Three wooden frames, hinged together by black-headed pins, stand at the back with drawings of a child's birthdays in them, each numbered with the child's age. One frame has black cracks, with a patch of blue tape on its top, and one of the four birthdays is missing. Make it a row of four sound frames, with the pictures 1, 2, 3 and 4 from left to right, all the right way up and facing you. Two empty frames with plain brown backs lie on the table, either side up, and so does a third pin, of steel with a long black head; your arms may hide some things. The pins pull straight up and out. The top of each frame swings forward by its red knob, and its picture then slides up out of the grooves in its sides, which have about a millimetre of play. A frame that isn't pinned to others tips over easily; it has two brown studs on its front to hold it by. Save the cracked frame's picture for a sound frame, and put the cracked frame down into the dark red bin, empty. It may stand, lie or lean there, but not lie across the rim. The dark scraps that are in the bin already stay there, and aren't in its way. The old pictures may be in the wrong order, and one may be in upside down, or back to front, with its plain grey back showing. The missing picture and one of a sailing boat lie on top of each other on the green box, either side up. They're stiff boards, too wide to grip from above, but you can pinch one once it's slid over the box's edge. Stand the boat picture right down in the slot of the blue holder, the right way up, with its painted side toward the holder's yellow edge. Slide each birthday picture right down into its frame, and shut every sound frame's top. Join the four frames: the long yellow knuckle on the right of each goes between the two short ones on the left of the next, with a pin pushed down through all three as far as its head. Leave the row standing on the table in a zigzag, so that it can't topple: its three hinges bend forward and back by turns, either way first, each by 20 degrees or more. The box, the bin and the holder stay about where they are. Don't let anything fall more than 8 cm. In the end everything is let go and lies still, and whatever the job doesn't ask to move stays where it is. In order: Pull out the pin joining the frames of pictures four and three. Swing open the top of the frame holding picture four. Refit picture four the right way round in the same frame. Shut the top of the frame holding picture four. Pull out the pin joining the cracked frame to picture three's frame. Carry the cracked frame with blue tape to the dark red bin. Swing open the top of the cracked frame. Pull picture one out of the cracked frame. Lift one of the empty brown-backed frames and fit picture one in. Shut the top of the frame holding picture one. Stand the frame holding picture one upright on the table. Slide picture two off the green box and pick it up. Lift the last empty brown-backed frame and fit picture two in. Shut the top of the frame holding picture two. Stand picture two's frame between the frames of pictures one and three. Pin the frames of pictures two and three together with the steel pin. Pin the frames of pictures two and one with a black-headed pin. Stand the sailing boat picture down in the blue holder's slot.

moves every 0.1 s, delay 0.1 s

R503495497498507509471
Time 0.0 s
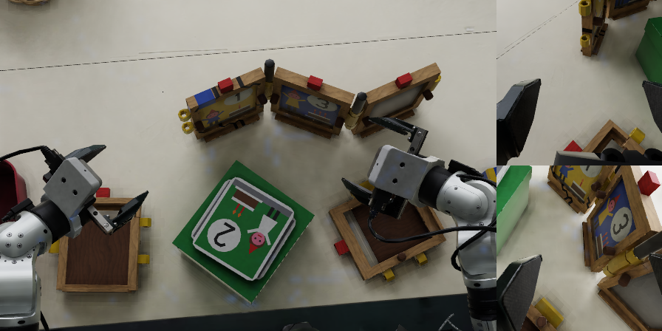C573 R538705315431548554538461584082e578690245 L464710311563545564569506428082e441693234

R507491494495514519471
R509485503494519526463
R510481514495521527478
R510482533494521527481
R510484546493521527491
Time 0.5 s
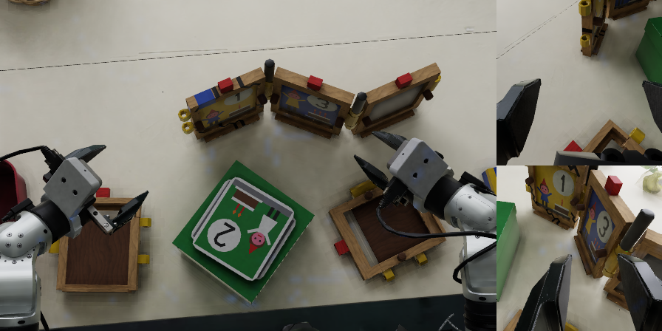C573 R541699319433531568567485573031e575693244 L464710311563545564569506428082e441693234

R507492535494513518495
R504502514495506508500
R502503501
hold
R498499500
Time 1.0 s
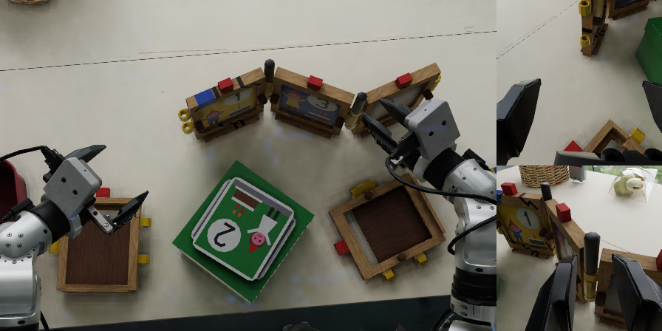C573 R543697328438526574576500565027e571694251 L464710311563545564569506428082e441693234

R498498500
R498498500
R498498500
hold
hold
hold
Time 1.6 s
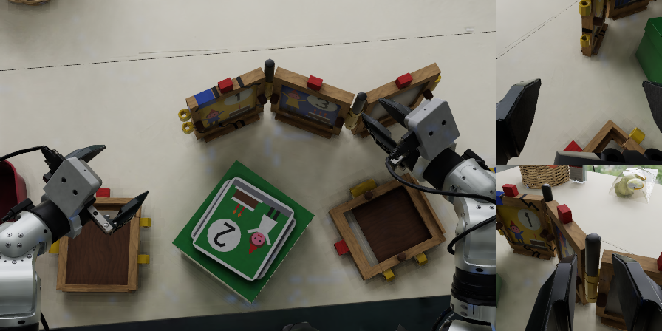C573 R542696328437525574576500565027e571694251 L464710311563545564569506428082e441693234

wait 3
R497501504
R495502507
R495504508
R495505507
R496505506
R496504506
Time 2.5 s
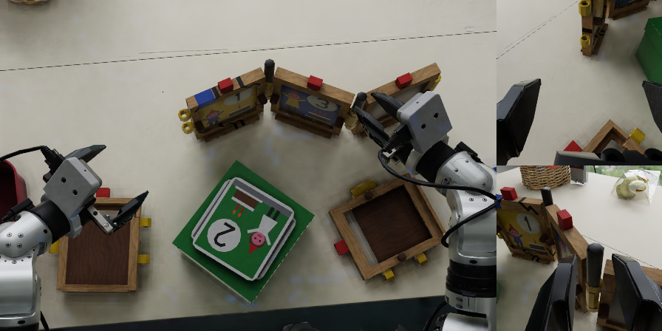C573 R540697330437525573576500565027e570694253 L464710311563545564569506428082e441693234

R496504506
R496503505
R497503503
R499502502
R499501501500500499473
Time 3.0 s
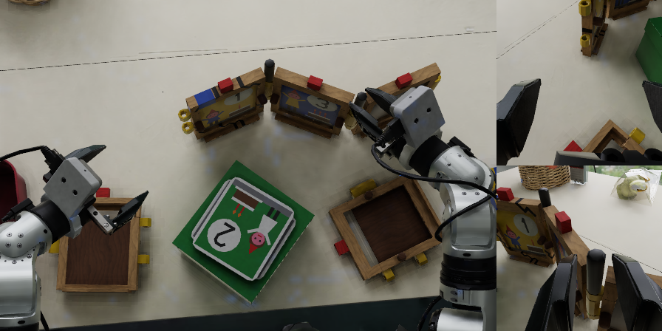C573 R539698332437525573576500565027e569694254 L464710311563545564569506428082e441693234

R499501501500500499473
R500501501500500500487
R500501500500500500487
R500501500500501500487
hold
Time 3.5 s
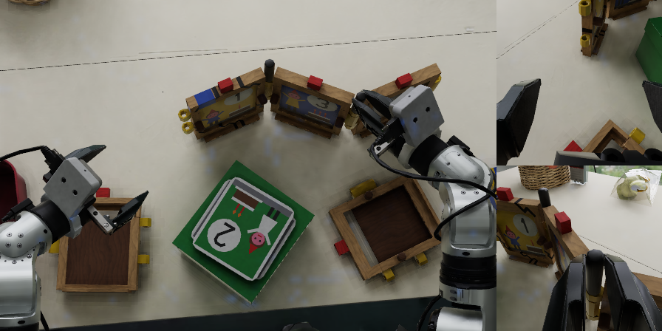C573 R538698332437525573576500565013e569694255 L464710311563545564569506428082e441693234

hold
hold
hold
R500494500 L494488494502494497500
R500487500 L489476489504489494500
R501481500 L486464485506486491500
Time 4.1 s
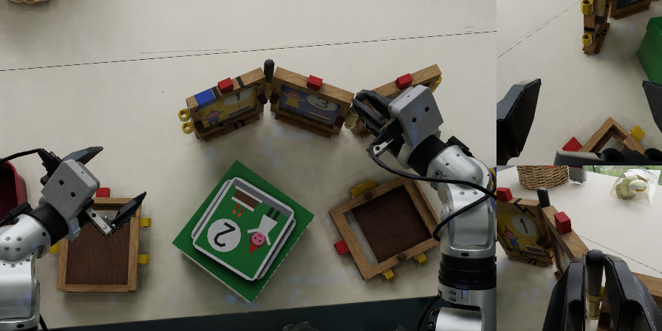C573 R538697332438526574576500564013e568694255 L462709310561544566572505430082e441693232

R500476500 L486459486508485491500
R500477500 L485459485508484491500
R500477500 L484460484508484491500
R500477500 L484461483507485491500
R500477500 L484462483506485491500
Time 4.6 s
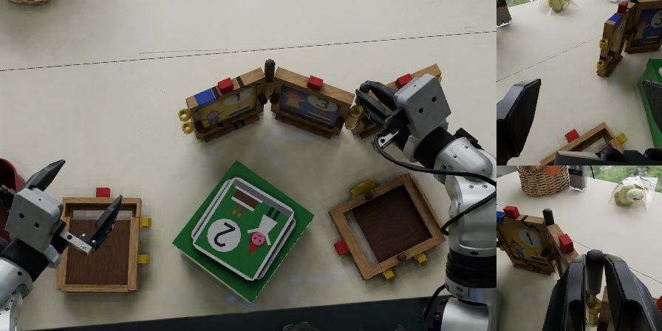C573 R538688332438526574576500564013e570690258 L455691302546527585588502452082e442694222

R500471500 L490476488504490494500
R501466500 L496490493501496497500
R501460500 L499501498
R501459500 L500502499
R500472499 L500503499
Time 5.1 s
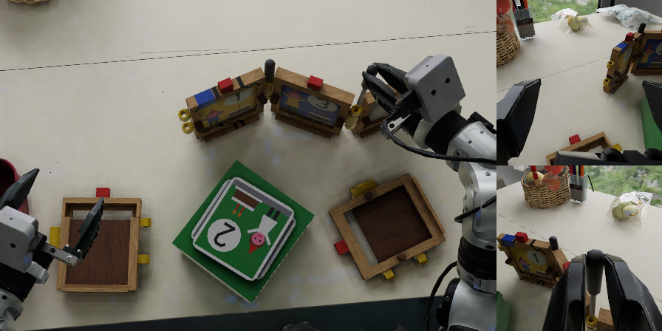C573 R538675332438525574576499565013e571685262 L452685299540521589591499459082e443695220

R500488499 L500503499
R501498499 L500502500
R507487496495499495490
R513476491490499490490
R518488487484499486490
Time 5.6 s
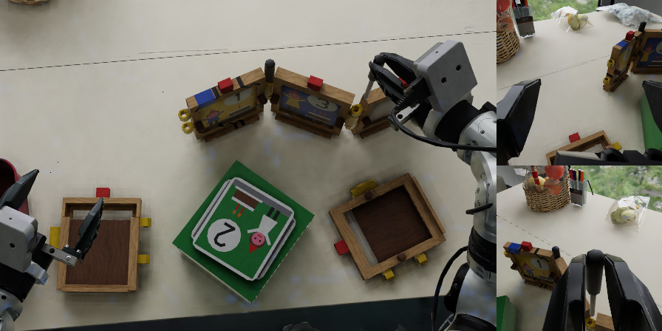C573 R541665331440531573576496565013e573677265 L452685299540522589591499459082e443695219

R517509485480498486490
R518529485479498486490
R518536485481499486490
R513529490487500490490
R515527491488500490490
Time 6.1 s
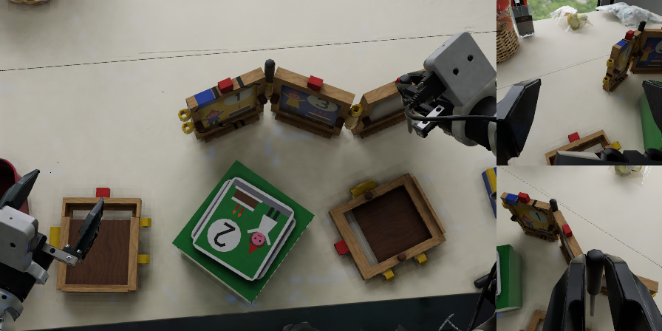C573 R547673325447559561574497568013e578664264 L452685299540522589591498459082e443695219

R517530489486499488490
R516523492490500490490
R516524492489500490490
R518527490488500488490
R517522492490501490490
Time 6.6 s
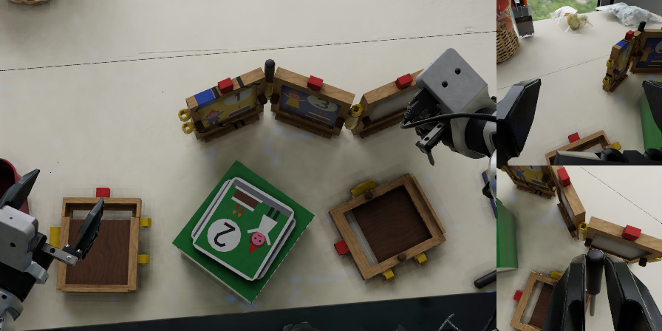C573 R553687320458578546571497570013e580662262 L452685299540522589591498459082e443695220

R517523492490500489490
R519526491488500488490
R518521493490501490490
R519523492489501489490
R520526490488501487490
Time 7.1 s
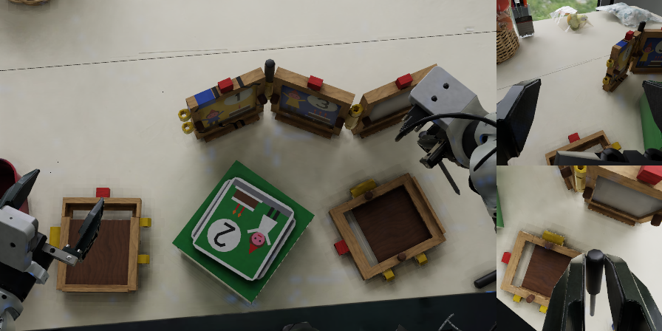C573 R559697316469590532569498572013e580661263 L452685299540522589591498459082e442695219

R517521493491501489490 Le498497496
R518523492490500489490 Le498497496
R520525491488500488490
R517521493491500489490
R519522492490501488490
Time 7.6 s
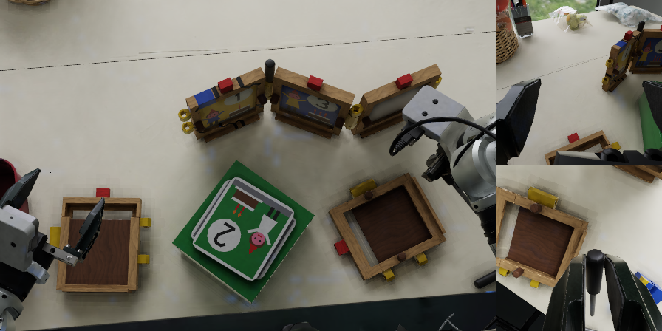C573 R565709311485598515567499574013e578662265 L452685299541522589591499459082e442694219

R520525491489500487490
R518521492490501489490
R520521492490501488490
R520522491489501488490
R519520493491501488490e489503510
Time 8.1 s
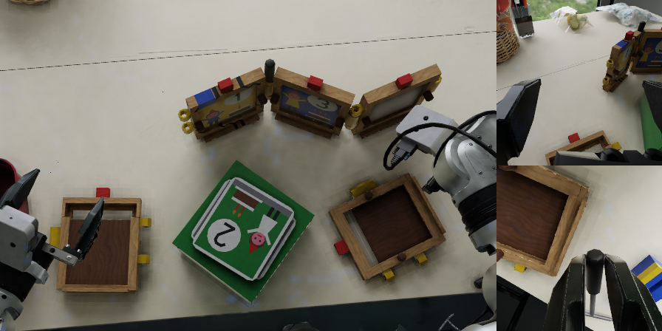C573 R571722306502600497564500577013e574666268 L452685299540522589591499459082e442694219

R518518495494501491490e491503507
R513517496496502494490
R509516498497501495490
R509513498497502496490
R510510499498502496490
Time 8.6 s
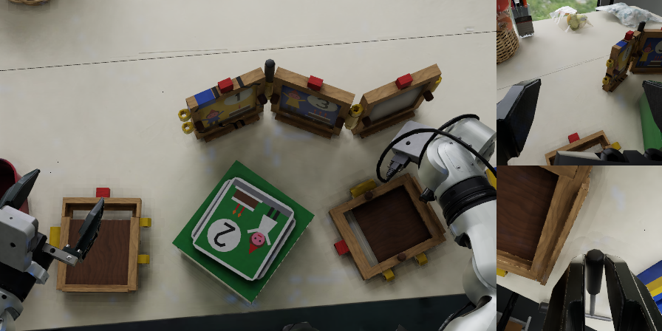C573 R574730304511599489563501577013e570669270 L452685299540522589591498459082e442694219

R510507499499502496490
R510504500500502496490
R508504500500502497490
R507505501
R507506501
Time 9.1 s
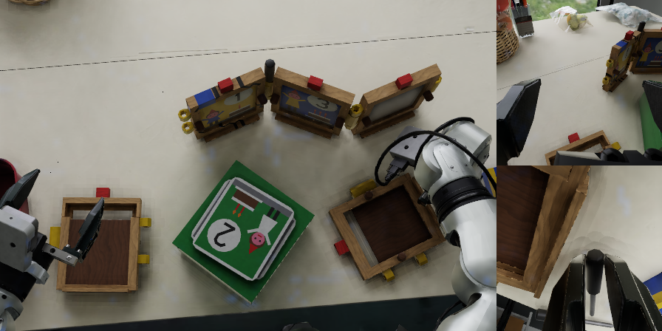C573 R575733303512598488564502577013e568671271 L452685299540522589591498459082e442694219

R507504501
R506501501
R506500501
R505499500
R505499500
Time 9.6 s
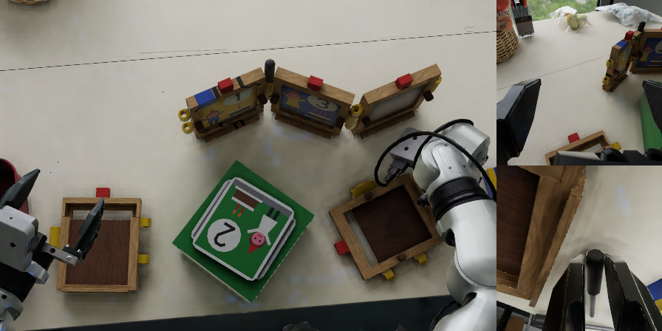C573 R576735304513598488564501576013e567672271 L452685299540522589591498459082e442694219

R505499500
R505499500
R504499500
R502499500
hold
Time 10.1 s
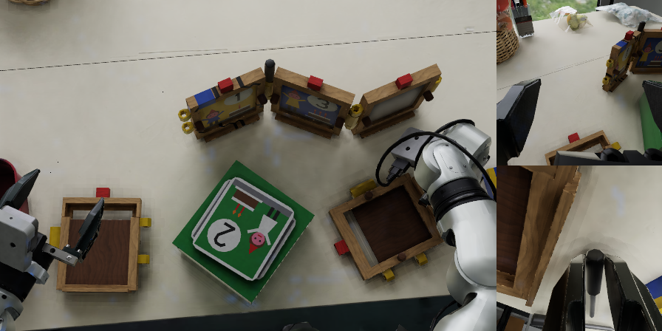C573 R576735304514598488564500576013e567672271 L452685299540522589591498459082e442694219

hold
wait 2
R500500501500500500514
R500500501500500500513
R500500501500499500511
hold
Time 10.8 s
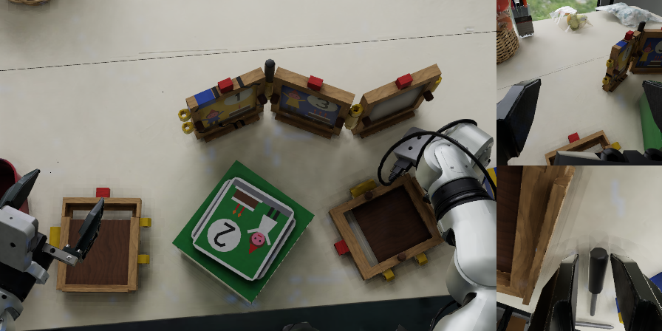C573 R577735304514598488565500576025e567672271 L452685299540522589591498459082e442694219

hold
hold
hold
R498488502
R496476503
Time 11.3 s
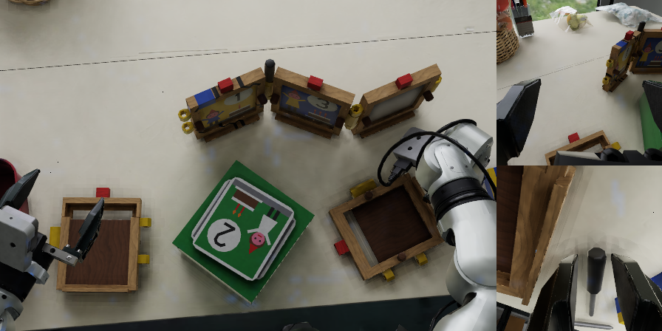C573 R577734304515598488565500576025e567672271 L452685299540522589591498459082e442694219

R497480502
R499492499
hold
hold
hold
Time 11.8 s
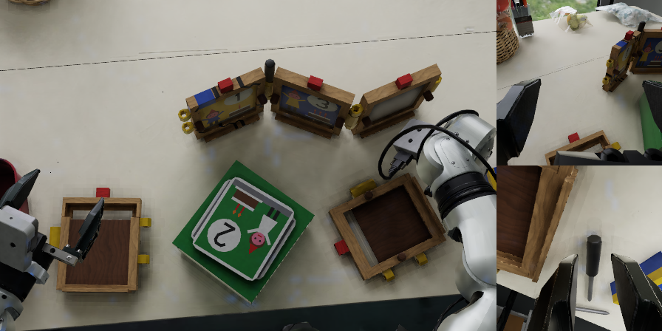C573 R576729305515598488564499577025e569668271 L452685299540522589591498459082e442694219

hold
R499494505510501504500
R498488511521500507500
R493485515528499511500
R484484518530497513500
R480482521531497513500
R480480522532497513500
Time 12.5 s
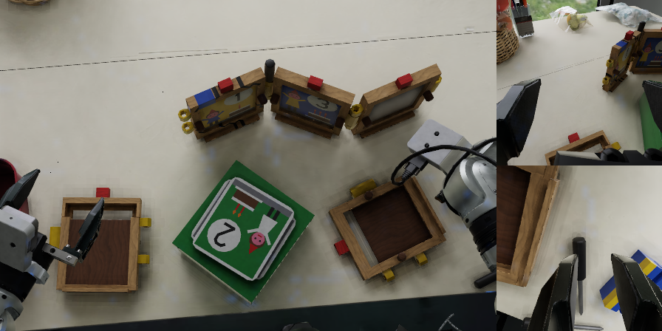C573 R577725308505598517565484574025e579668261 L452685299540522589591498459082e442694219

R477480524533497513500
R476478524534497514500
R473478525535498514500
R473477524535498513500
R470478524535498513500
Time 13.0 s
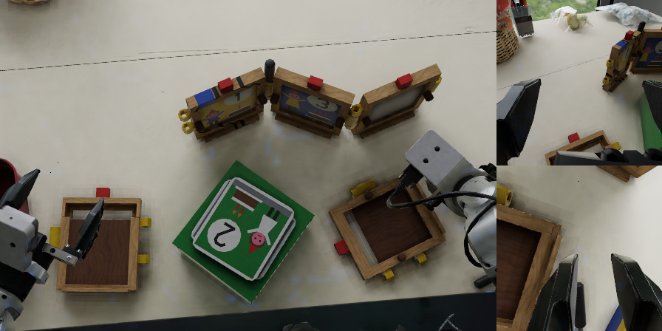C573 R569722314487582555568467565025e585674249 L452685299540522589591498459082e442694219

R468479522535498513500
R466481521535499512500
R467482519534499511500
R466485517534499511500
R466489514533499510500
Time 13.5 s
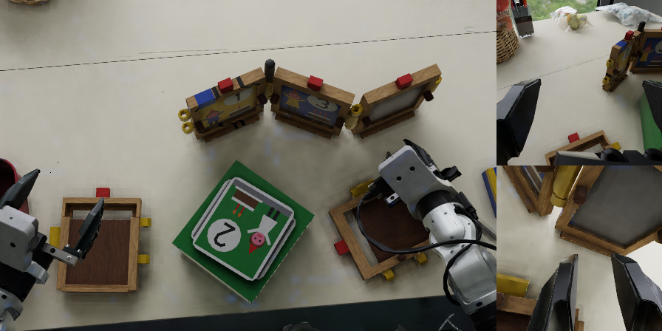C573 R554717322473545585575454548025e583686241 L452685299540522589591498459082e442694219

R477494507521499506500
R490495501510499502500
R499497498
R500498498
R500499498
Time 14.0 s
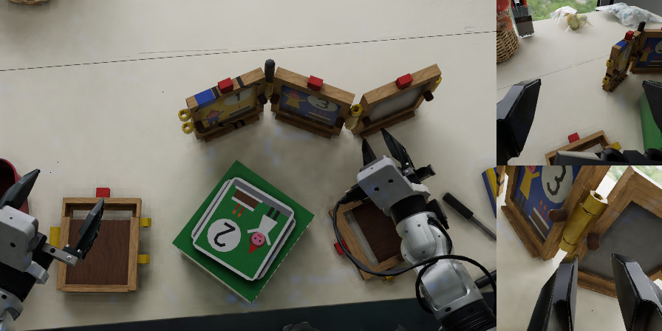C573 R546715325470523593578450537025e577693240 L452685299540522589591498459082e442694219

R500499498
R500498499
R500498500
hold
hold
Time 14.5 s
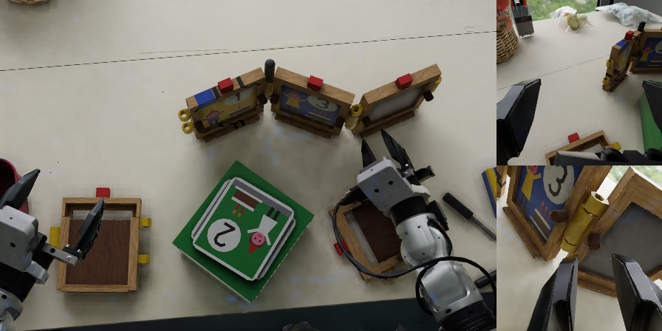C573 R546715325470522593578450537025e577693240 L452685299540522589591498459082e442694219

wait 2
R499501505
R498502509500502501500
R496503511
R496504509
R497504509
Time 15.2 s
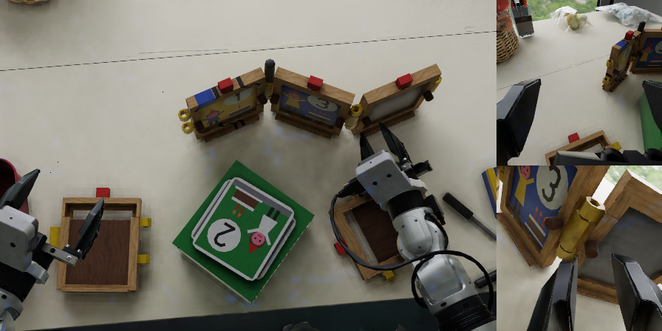C573 R546715328471521593580451535025e576694242 L452685299540522589591498459082e442694219

R497503506499501499500
R496503506
R496503506
R496501507
R497501505
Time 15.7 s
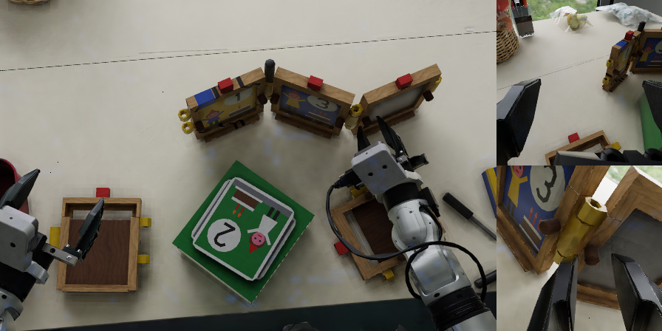C573 R545716330473522594580452534025e574695244 L452685299540522589591498459082e442694219

R497501502
R496500501501498499474
R496499501501498499474
R497500501500499499487
R497500501500499500489
